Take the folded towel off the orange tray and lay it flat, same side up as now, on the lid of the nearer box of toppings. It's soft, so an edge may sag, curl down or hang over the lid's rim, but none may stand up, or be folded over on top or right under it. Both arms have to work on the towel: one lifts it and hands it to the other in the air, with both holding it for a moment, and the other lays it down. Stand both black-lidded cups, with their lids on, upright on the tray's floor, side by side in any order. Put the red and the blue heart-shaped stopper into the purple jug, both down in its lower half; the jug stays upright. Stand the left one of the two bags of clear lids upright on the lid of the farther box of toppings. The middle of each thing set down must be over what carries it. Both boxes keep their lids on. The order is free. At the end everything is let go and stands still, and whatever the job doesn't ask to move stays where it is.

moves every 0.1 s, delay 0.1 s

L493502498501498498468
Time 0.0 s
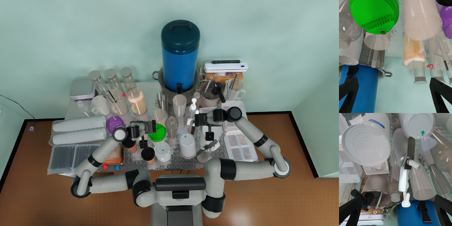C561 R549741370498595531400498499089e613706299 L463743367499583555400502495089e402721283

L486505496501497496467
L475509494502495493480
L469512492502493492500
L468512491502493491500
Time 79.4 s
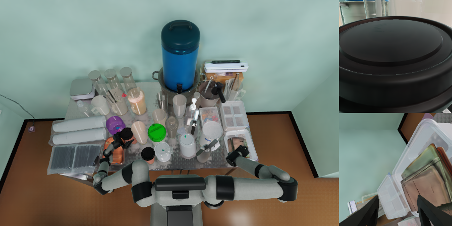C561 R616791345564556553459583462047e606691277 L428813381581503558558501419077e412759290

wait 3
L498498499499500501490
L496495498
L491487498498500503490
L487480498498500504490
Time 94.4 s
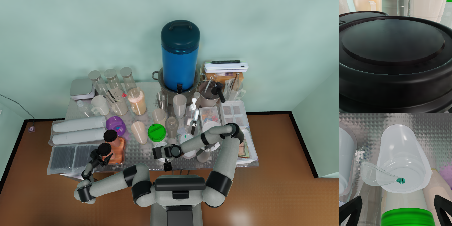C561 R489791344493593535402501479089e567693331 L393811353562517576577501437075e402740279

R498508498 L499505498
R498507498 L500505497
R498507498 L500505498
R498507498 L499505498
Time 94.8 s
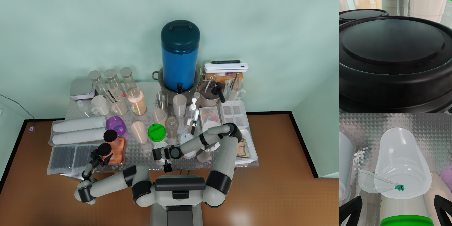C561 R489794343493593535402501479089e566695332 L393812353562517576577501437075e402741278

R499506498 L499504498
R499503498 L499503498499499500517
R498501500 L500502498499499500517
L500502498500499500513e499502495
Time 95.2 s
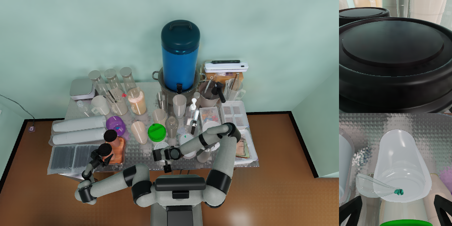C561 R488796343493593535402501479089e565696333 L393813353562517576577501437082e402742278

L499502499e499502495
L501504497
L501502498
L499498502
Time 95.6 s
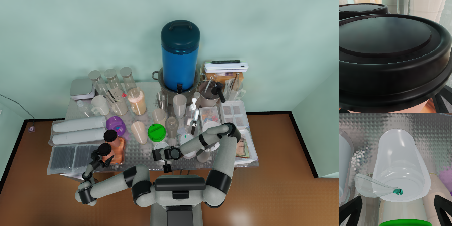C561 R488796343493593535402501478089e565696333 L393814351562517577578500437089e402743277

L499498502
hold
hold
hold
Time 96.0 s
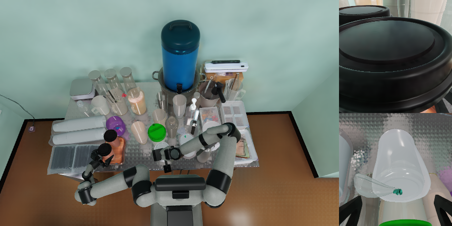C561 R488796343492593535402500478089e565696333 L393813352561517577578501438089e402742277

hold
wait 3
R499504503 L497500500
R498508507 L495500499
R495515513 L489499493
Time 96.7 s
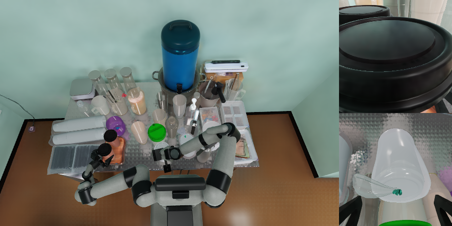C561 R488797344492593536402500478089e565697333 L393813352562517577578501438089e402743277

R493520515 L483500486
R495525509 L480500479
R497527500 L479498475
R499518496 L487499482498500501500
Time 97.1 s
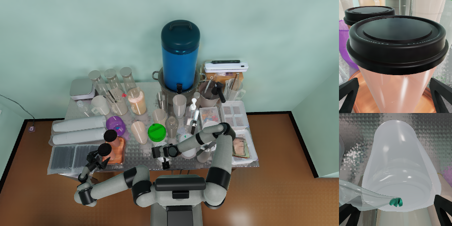C561 R486805349492593536402500479089e562703336 L387813347561516577578499438089e402743276

R499512499 L488495486498499503500
R500512500 L487491486498498504500
R501514499 L488492485497498503500
R501512499 L493495486497499502500
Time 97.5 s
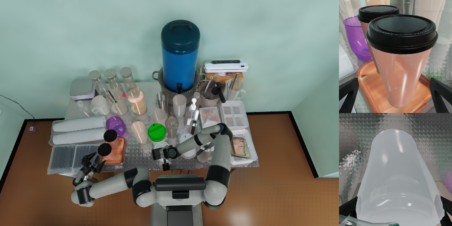C561 R485811348492593535402500478090e560707337 L381810341558520579581500441089e401739277

R500509501 L495495490499499502500
R500505501 L497496493
R500504501 L498497494499500501500
R500504500 L498497494
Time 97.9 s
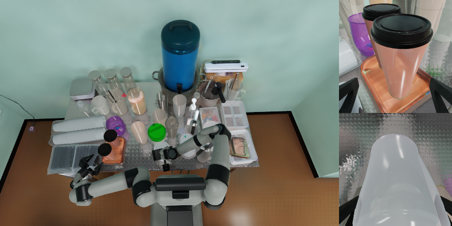C561 R486814348492593535402500478090e559709338 L378809338556523580582500443089e401736278

R500505500 L497497494499500502500
R500505500 L498497495
R500505501 L497496495500499501500
R500504501 L497496495500499501500
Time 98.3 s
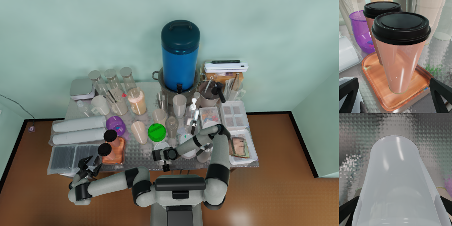C561 R486816348492593535402500478090e558711338 L377808335554525580583499444089e401734278

R500502501501500500495 L500498497
R500501500501500500495 L501497500
R500500500500500500490 L501498500
R500500500500500500490 L501498500
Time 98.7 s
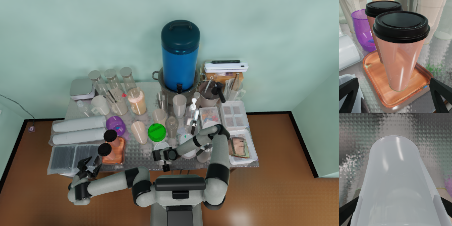C561 R485816348492593536402500478085e558712338 L377808334553526581584499445089e401733279

R501500500500500500490
R501500500500500500490
R500500500500500500495
R500500499500500500495
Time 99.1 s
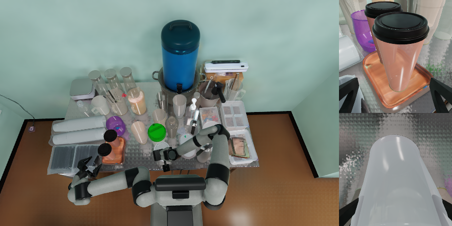C561 R485816348492593536402500478081e558712338 L377808334553526581583500445089e401733279

R500500499500500500495
R501500500500500500505
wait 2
R500493499
R501486499
R503467497
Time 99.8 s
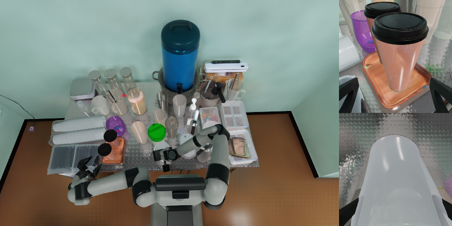C561 R485816348492593536402500478081e558711338 L377808334554526580583500444089e401733279

R506453499
R505443501
R508443500
R509443500
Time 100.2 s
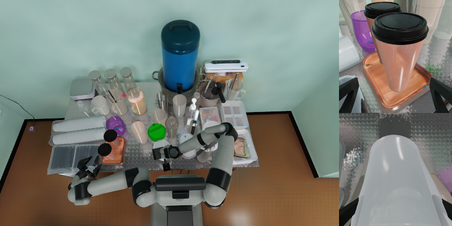C561 R486798346490593535403499477081e565698334 L377808334554526580583500444089e401733279

R509442500e525469475
R514445504501502499500e527472472
R518449506500504499500
R526453512500505499500
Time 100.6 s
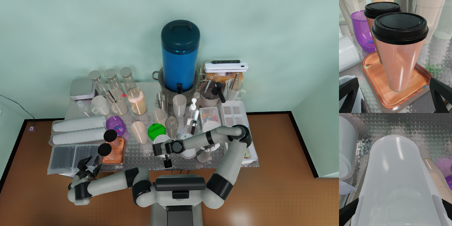C561 R490776346491593535402499478081e574686324 L377808334554526580583500444089e401733279

R529454515501505500500
R536459520501507499500
R538461522500508499500
R540462524500508500500
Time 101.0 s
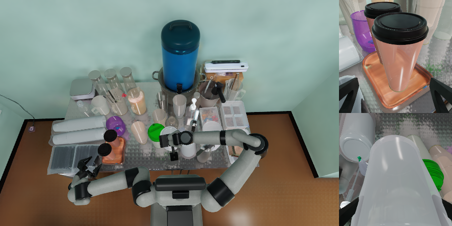C561 R501759352494593535401499485081e584678311 L377808334554526580583500444089e401733279

R541462527501509500500e514489466
R542464525501509500500e511491470
R541465524501508500500
R537473521500507500500
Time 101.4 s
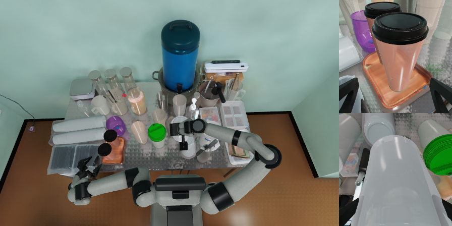C561 R517746362498593536400499496081e590675299 L377808334554526580583500444089e401733279

R533480518500506500500
R529484514500505500500
R531485516500506500500
R533487517500506500500
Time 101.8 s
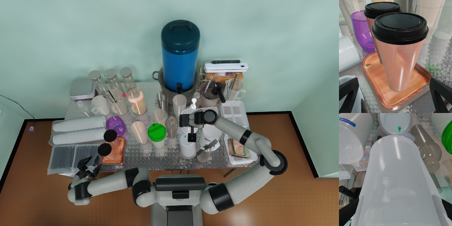C561 R529738370501593536400499504081e593675295 L377808334554526580583500444089e401733279

R532489516500505500500
R532492516500505500500
R532493517500505500500
R534494517500506499500
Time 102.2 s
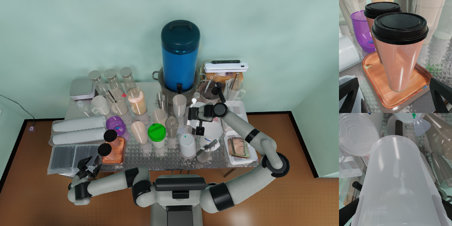C561 R542735377503593536401499512081e595676293 L377808334554526580583500444089e401733279

R521495510501503499500
R521495510501503499500
R526495513500504500500
R534494518500506500500
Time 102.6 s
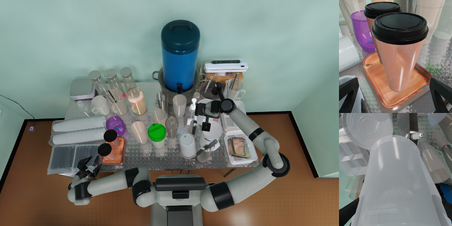C561 R552734383507593536402500518081e596677294 L377808334554526580583500444089e401733279

R522497511500503500500
R520498510500502500500
R526498513501503500500
R534497518501506500500
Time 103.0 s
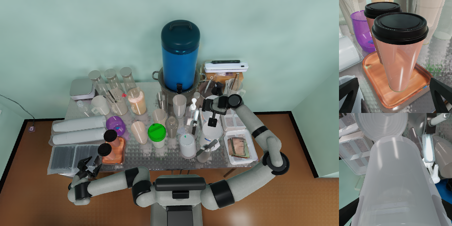C561 R563734388509593535403501524081e596678295 L377808334554526580583500444089e401733279

R520499509500503500500
R519500509500502500500
R524502512500502500500
R532501516501505501500
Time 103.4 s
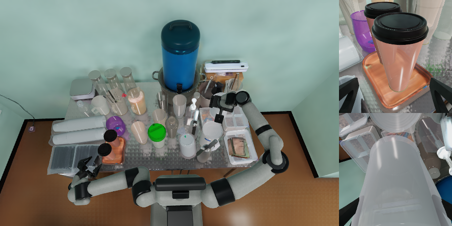C561 R574735393512593535405501530081e597680297 L377808334554526580583500444089e401733279

R531507513500504501500
R530508513500504500500
R529508514500504500500
R528511513500503501500
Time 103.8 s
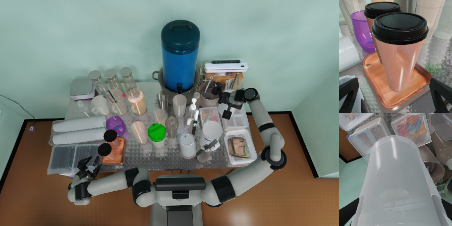C561 R588737399514593534407501537081e598683301 L377808334554526580583500444089e401733279

R528513512500503501500
R529514511500503500500
R515508507
R515509507500501501500
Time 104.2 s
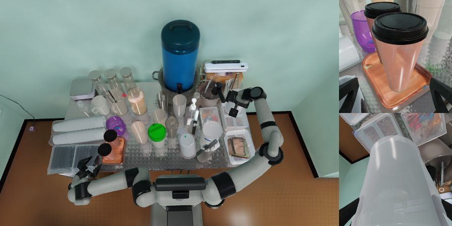C561 R600743404517593533410501543081e598687306 L377808334554526580583500444089e401733279

R520511510500501501500
R529515512500504500500
R517514505
R512515506
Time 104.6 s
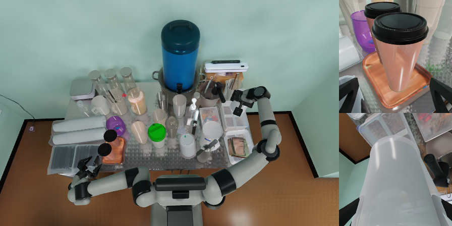C561 R608747408518593533411501545081e598690310 L377808334554526580583500444089e401733279

R513517510500500501500
R519520510500503501500
R516530506
R511532508
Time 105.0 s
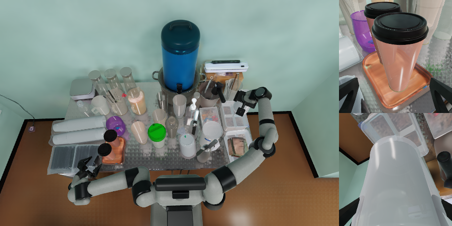C561 R617755411519593532413501549081e597696316 L377808334554526580583500444089e401733279

R506529509500500501500
R503531507e502520509
R501534506
R502535506
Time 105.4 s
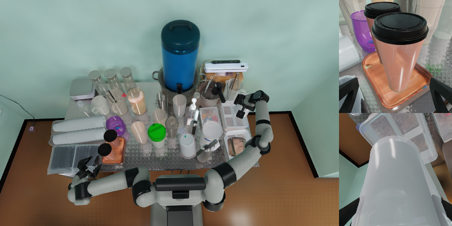C561 R621768414520593531413502549081e597704320 L377808334554526580583500444089e401733279

R499536506
R497532507
R499527506
R499519506
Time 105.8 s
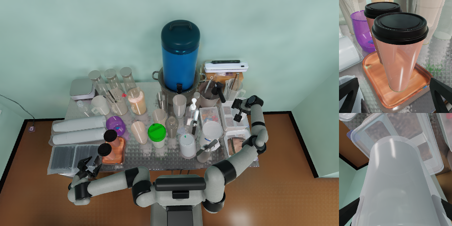C561 R621782415519593531413502548080e596711323 L377808334554526580583500444089e401733279

R498511505
R498508503
R499507504
R500508503
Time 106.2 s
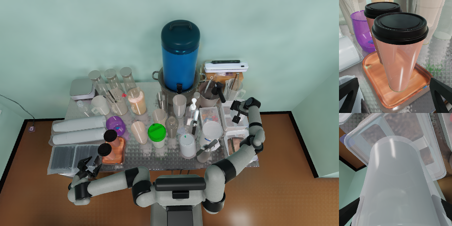C561 R620789416519593531413502548080e595715325 L377808334554526580583500444089e401733279

R499507503
R499506502
R499503503
R500502503
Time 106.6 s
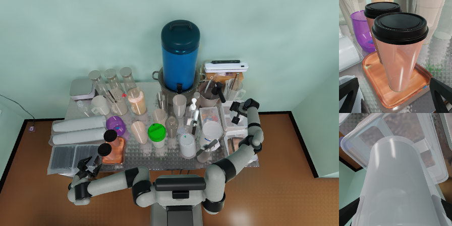C561 R621793416519593531412502548080e595717326 L377808334554526580583500444089e401733279

R499502503
R499503502
R499501502501501501514
R499500502501501501510
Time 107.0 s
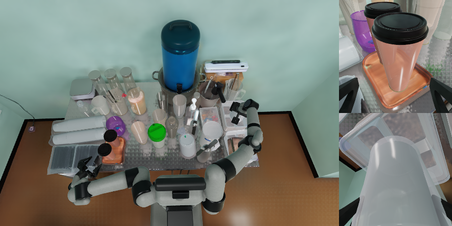C561 R621794417519593531413501549082e594718326 L377808334554526580583500444089e401733279

R498500502500500501507
R498499501
R498499501
R498499500
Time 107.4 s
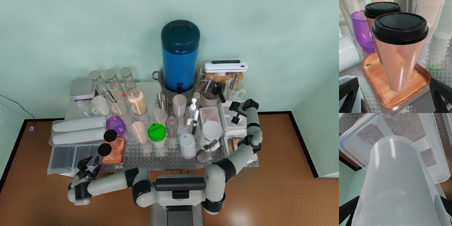C561 R621794417519593532413501549089e594718327 L377808334554526580583500444089e401733279

R498499500
hold
hold
hold
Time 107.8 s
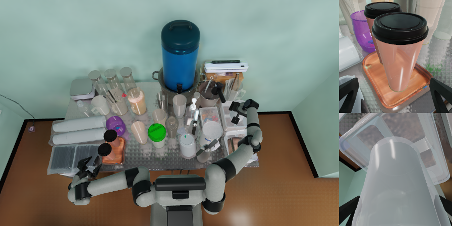C561 R621794417519593532413501549089e594718327 L377808334554526580583500444089e401733279

hold
hold
R498500497
R497499495
R494498489
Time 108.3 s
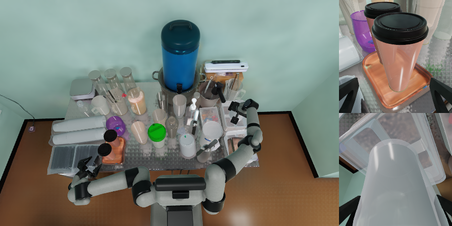C561 R618794417516593532412499548089e595717326 L377808334554526580583500444089e401733279

R497496482
R498479480
R500463482501502498500
R501448487502502498500
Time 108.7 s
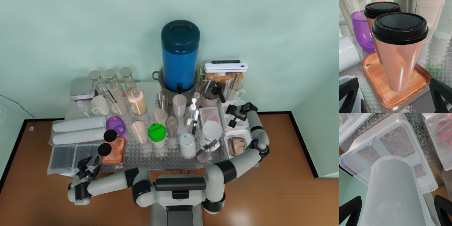C561 R613792409515594530412499547089e600712318 L377808334554526580583500444089e401733279

R499444488502502498500
R500456489
R501470489
R502488492
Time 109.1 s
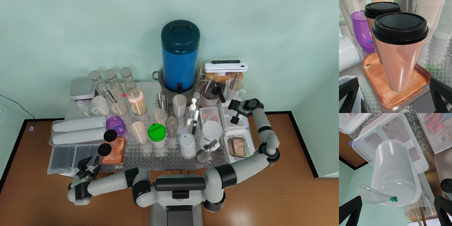C561 R612771407517593534413498549089e603701310 L377808334554526580583500444089e401733279

R502498495
R502502497
R502502497
R502502497
R501502497
R501502498
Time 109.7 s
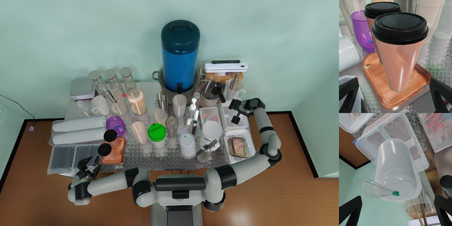C561 R612769406518593533413499549089e603699308 L377808334554526580583500444089e401733279

hold
hold
hold
hold
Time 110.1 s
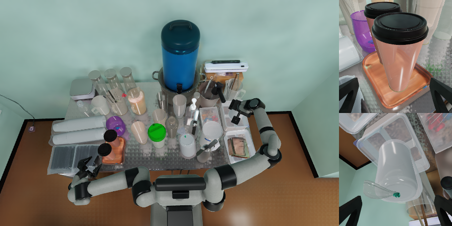C561 R612770405518593533413499549089e604699308 L377808334554526580583500444089e401733279

hold
hold
hold
hold
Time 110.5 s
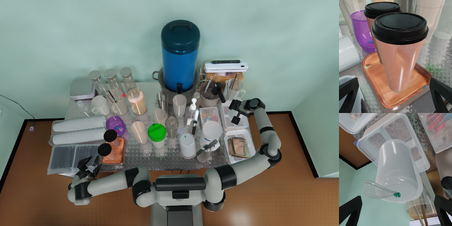C561 R612770405518593533413499549089e604699308 L377808334554526580583500444089e401733279

hold
hold
hold
hold
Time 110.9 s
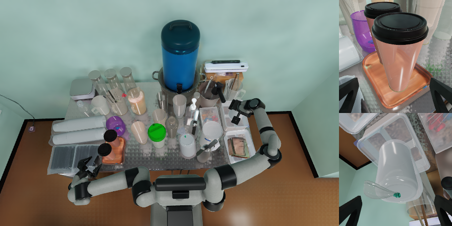C561 R612770405518593533413499549089e604699308 L377808334554526580583500444089e401733279

done
